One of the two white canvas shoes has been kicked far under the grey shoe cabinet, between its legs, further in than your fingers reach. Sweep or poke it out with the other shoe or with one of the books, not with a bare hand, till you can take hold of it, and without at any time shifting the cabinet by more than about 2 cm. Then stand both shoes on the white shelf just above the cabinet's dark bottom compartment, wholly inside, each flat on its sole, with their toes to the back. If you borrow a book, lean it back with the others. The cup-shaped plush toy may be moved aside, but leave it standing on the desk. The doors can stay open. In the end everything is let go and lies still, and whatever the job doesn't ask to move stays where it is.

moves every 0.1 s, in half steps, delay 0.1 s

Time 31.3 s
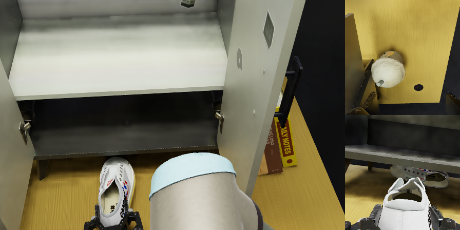C549 R459735386485518597598490517065 L370653362497589546400500494087

R481506524502496500490
R485504522
R485502520
R489504519500498500490
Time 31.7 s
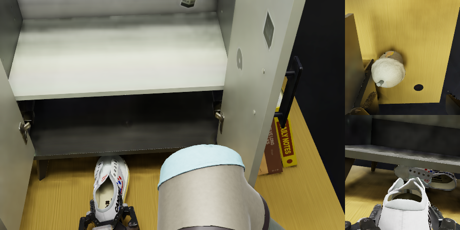C549 R456736390484517597598490518065 L370653362497589546400500494087

R489504519
R492506517
R492502517502500500490
R492504515
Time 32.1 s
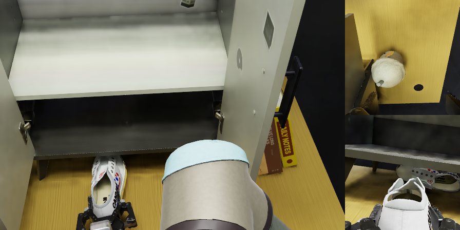C549 R454737393483517597598490519065 L370653362497589546400500494087

R494504513
R496504512500498500490
R494502511
R497502510
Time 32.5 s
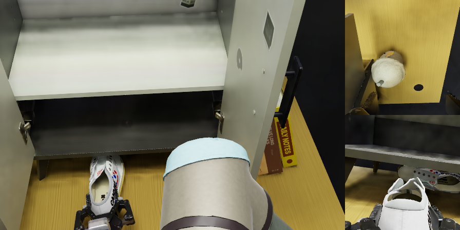C549 R453738395482517597597489520065 L370653362497589546400500494087

R497502510
R497502510
R497502510
R497502508
